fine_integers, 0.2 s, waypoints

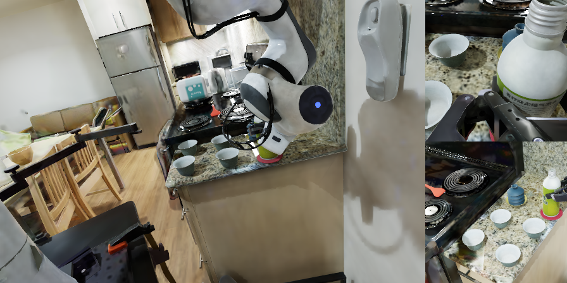R 662 171 109, 32 85 -42, 94 -35 -1, 64. Camera 229 -386 393, 36 85 -38, 85 -47 -23
66214,17128,10924,-18371,-12651,-11660,6400

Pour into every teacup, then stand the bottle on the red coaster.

65954,17043,11052,-18371,-12651,-11663,8820
